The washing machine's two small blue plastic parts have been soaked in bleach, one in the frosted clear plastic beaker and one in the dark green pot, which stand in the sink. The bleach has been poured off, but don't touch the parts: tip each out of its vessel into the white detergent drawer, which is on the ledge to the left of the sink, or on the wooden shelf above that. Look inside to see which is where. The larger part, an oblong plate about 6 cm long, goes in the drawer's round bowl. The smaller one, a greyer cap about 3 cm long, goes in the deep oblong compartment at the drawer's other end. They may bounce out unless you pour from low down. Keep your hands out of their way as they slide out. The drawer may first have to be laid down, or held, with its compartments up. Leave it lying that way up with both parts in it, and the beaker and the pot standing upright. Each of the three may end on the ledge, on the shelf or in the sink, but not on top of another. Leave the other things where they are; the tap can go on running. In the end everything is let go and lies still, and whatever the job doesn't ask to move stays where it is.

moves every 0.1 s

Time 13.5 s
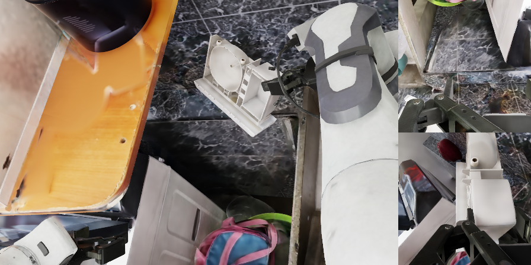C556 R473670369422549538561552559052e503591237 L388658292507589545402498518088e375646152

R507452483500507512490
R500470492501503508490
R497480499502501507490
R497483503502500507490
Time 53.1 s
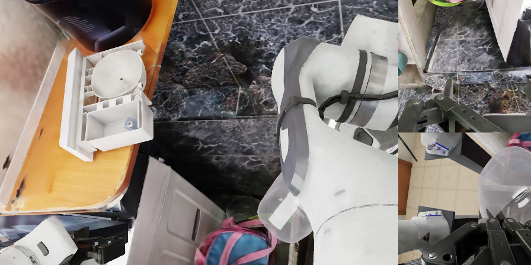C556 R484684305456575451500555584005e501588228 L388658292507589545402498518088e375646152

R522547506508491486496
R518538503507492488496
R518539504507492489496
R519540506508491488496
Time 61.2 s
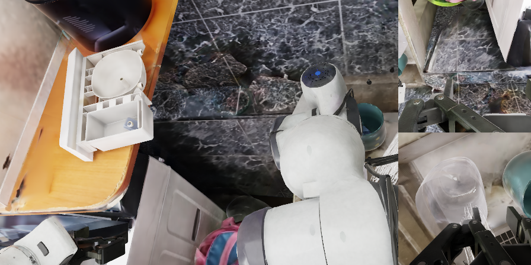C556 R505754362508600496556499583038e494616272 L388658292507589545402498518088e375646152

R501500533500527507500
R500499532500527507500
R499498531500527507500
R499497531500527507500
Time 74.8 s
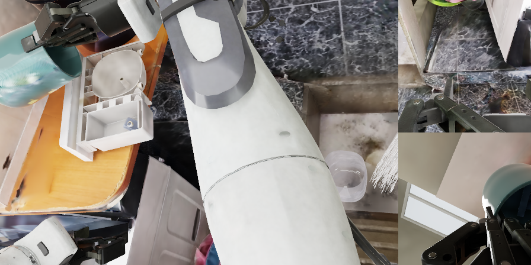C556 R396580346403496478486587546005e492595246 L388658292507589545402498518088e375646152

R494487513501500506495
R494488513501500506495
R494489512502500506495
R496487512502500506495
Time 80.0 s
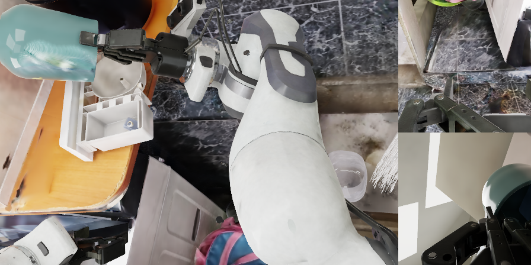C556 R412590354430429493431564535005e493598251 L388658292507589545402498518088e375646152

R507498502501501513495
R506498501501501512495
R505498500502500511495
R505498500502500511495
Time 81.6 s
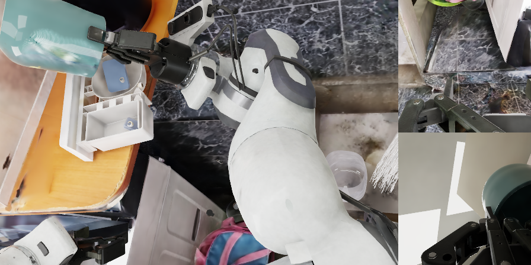C556 R416590355444417494421551535005e492601255 L388658292507589545402498518088e375646152

hold
hold
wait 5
R505487501
R510473502
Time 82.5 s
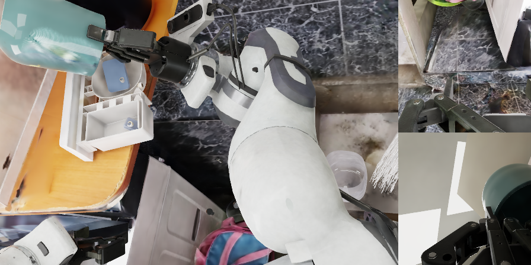C556 R416589355444417494421550536005e493601255 L388658292507589545402498518088e375646152

R524469505500501496495
R536470507500502492495
R538476508499503489495
R540491507499505485495
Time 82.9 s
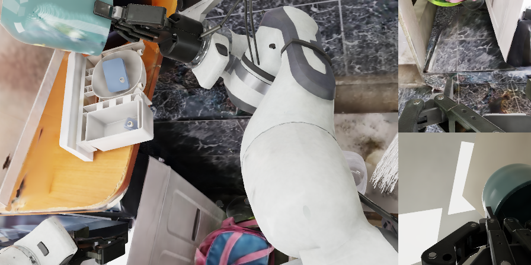C556 R426581358442419493423552538005e495599254 L388658292507589545402498518088e375646152

R539504507499506482495
R539514507499506481495
R529514505498505485495
R529516506498505485495
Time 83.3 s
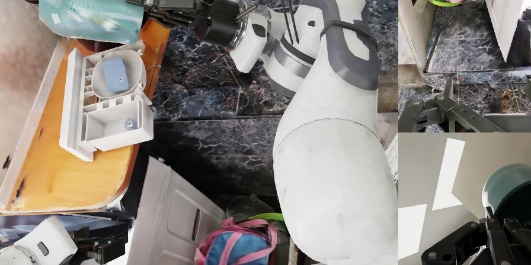C556 R438584361430428495434561544005e500598252 L388658292507589545402498518088e375646152

R528519505498505484495
R532522506498506482495
R526515505498505485495
R529516506498505485495
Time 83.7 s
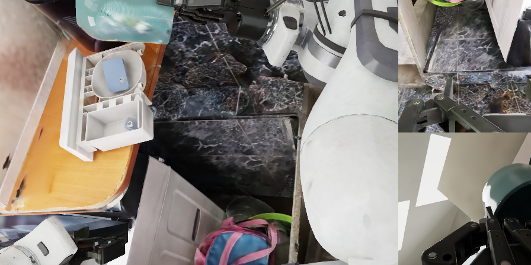C556 R446591363421438497445569547005e503598251 L388658292507589545402498518088e375646152

R529518506498505483495
R532523507498506481495
R535527509498506480495
R536529509499506480495
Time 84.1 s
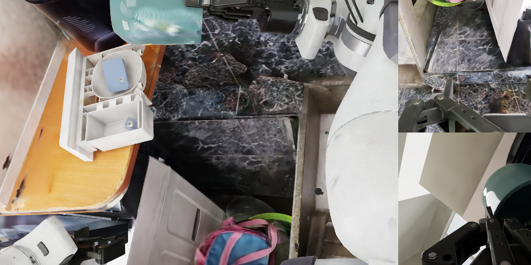C556 R454598365413451500457576549005e505598251 L388658292507589545402498518088e375646152

R534530509499506481495
R531534511499506481495
R529537512499505480495
R527538512500505481495
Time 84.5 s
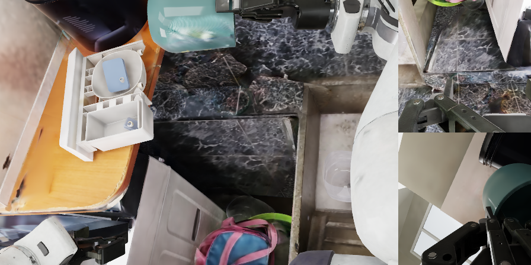C556 R465609368405471505477583550005e508598251 L388658292507589545402498518088e375646152

R526541512500504481495
R524543512500504480495
R523543511500503481495
R520545511500503481495
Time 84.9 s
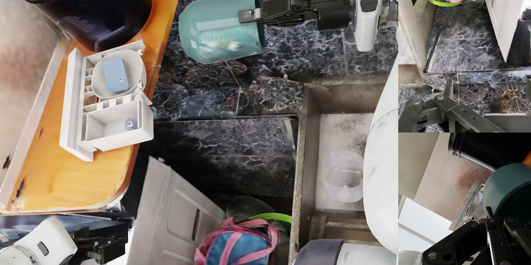C556 R471621370401489508494587550005e510600253 L388658292507589545402498518088e375646152

R518546510500502481495
R516547510500502481495
R512548509500501481495
R509549508499501481495
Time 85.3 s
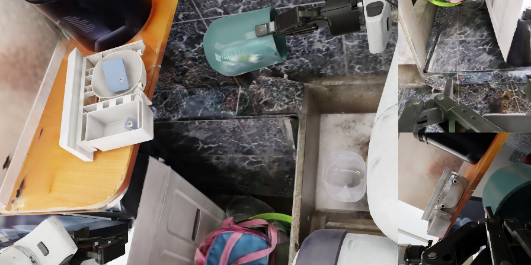C556 R474636372401507508510587549005e510601255 L388658292507589545402498518088e375646152

R506550507499501481495
R504537506499501485495
R504537505499500485495
R505539504499500484495
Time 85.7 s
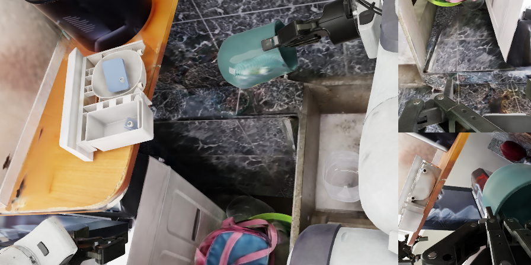C556 R474648374403522508523585547005e509603258 L388658292507589545402498518088e375646152

R507546504499500482495
R507537504500500486495
R508538503500500485495
R510540503500499484495
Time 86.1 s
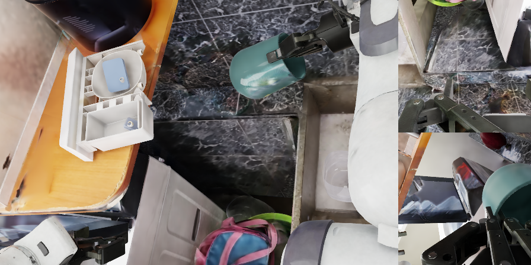C556 R475660375407535507534582546005e508604259 L388658292507589545402498518088e375646152

R512546503500499481495
R511536503500499485495
R512537503501499485495
R515539503501499484495
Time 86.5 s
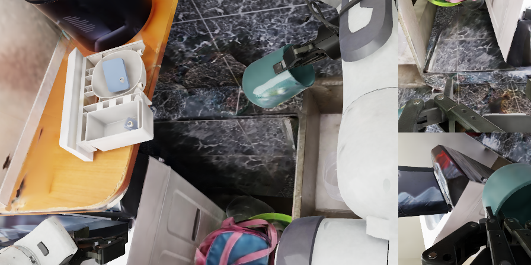C556 R476673376412548505544577545005e506605261 L388658292507589545402498518088e375646152

R518545502501499481495
R516535501501499484495
R516536501501499484495
R518538500501498483495
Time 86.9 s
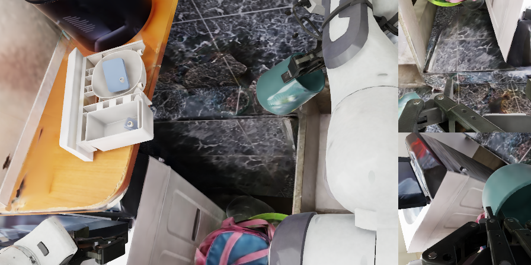C556 R478684377420560504555570546005e505607264 L388658292507589545402498518088e375646152

R521543500502498481495
R519534499502498485495
R520535499502498484495
R522538497502498483495
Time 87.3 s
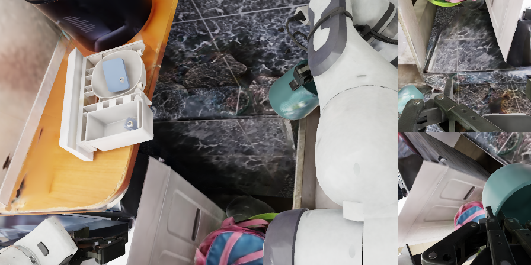C556 R482696378429570503563562547005e503609266 L388658292507589545402498518088e375646152

R525543497502498480495
R521533496502498484495
R522535494502498484495
R525536494502497483495
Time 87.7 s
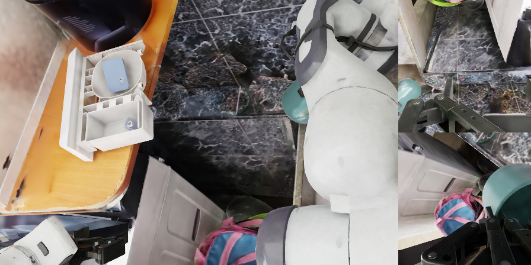C556 R484706379438578503570553548005e501611268 L388658292507589545402498518088e375646152

R530541494503497480495
R526532493502498484495
R526533493503497483495e494499499
R528534493503497482495
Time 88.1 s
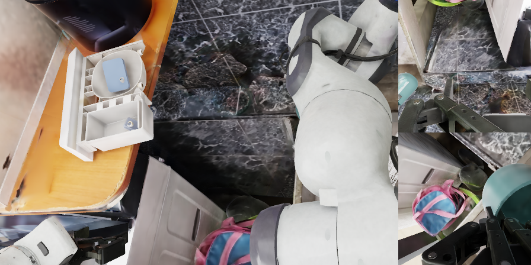C556 R490719380451587503576541550005e498613270 L388658292507589545402498518088e375646152

R532537494503496480495
R526528493502497484495
R526530494502497484495
R529532494503497483495
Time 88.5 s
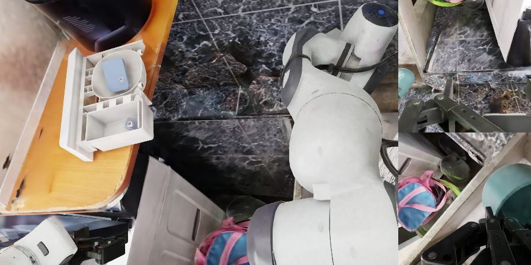C556 R494730380462593504580530552005e496616272 L388658292507589545402498518088e375646152

R534536495503496480495
R530528494502497483495
R529530493502497483495
R528532494502497484495
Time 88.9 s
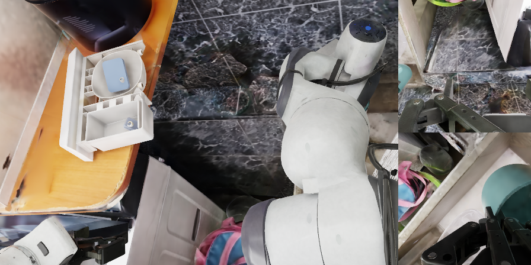C556 R499742380474596505582519554005e494620275 L388658292507589545402498518088e375646152

R530534495503497483495
R529538494502497484495
R528541495502497485495
R524528495501497488495
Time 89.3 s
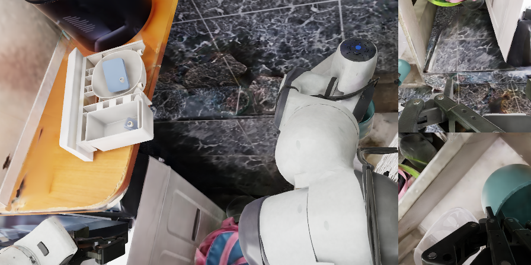C556 R503755380483598506583510555005e491626279 L388658292507589545402498518088e375646152

R522524496501497489495
R521520498502497491495
R519510501502497492495
R518510502502497493495
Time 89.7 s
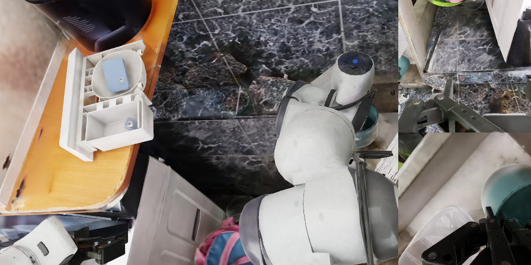C556 R505764378487599506583507555005e490630281 L388658292507589545402498518088e375646152

R515510503502497494495
R514506503502497494495
R514507503502497495495
R514506503502497495495
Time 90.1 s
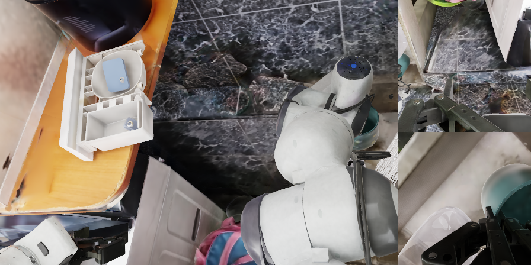C556 R505768378488599505583507556005e490633283 L388658292507589545402498518088e375646152

R514503503502497496495
R514503504503497496495
R514502504503498496495
R514501504503498496495
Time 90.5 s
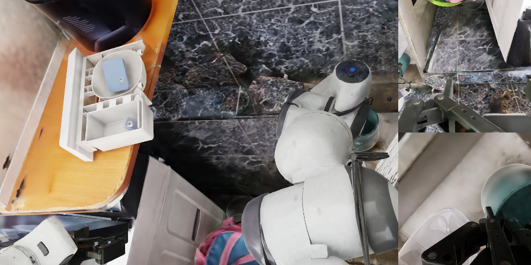C556 R505771378489599505583506556005e489635284 L388658292507589545402498518088e375646152

R514501503503498497495
R514502503502498497495
R514501503502498497495
R514501503502498497495
R514501503502498497495
R514500503502498497495
R515500502502498497495
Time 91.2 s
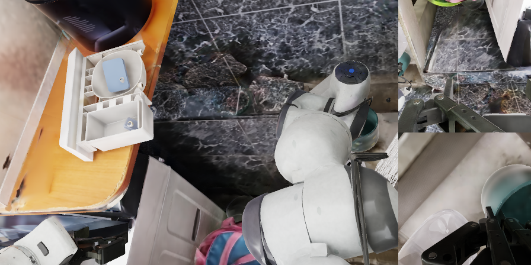C556 R505773379490599506582505556005e489636284 L388658292507589545402498518088e375646152

R514500502502498497495
R513500500502499497495
R509499499
R506499498
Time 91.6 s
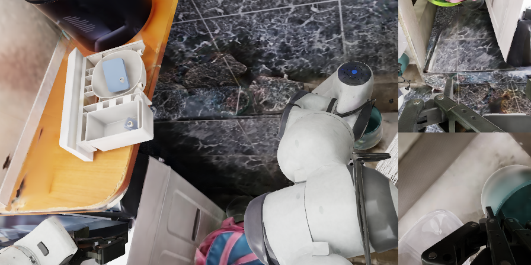C556 R507773380491599508582503557005e490637284 L388658292507589545402498518088e375646152

R504499497
R504499497
R504499497
R503499496
R500498496
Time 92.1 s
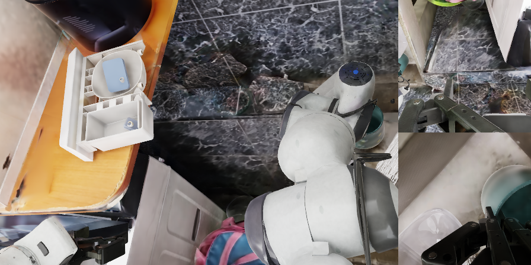C556 R509773380492599508582502557005e490637285 L388658292507589545402498518088e375646152

R499498496
R498498496
R498498496
R498498496
R499498497
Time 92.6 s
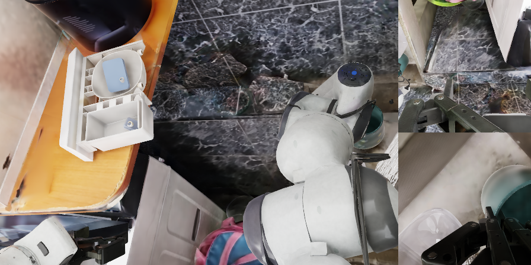C556 R508773380493599509582501558005e490637284 L388658292507589545402498518088e375646152

R499498497
R499498497
R499498497
R499498498
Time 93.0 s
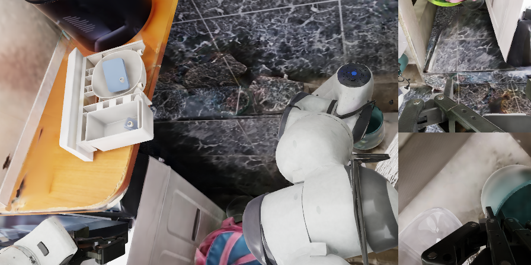C556 R509773379493599508582501558005e489637284 L388658292507589545402498518088e375646152

R499498499
R499498500
R499498501
R499498501
R498498501
R498498501
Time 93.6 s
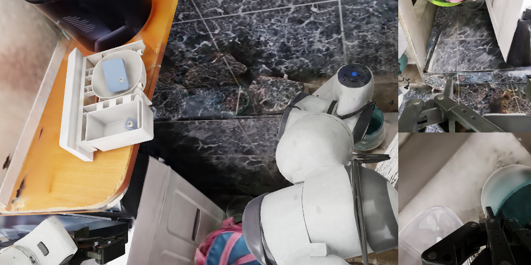C556 R509773379493599508582501558005e489636284 L388658292507589545402498518088e375646152

R498498501499500501533
R498498501500500501533
R499498502500500501533
R499502499499500501519
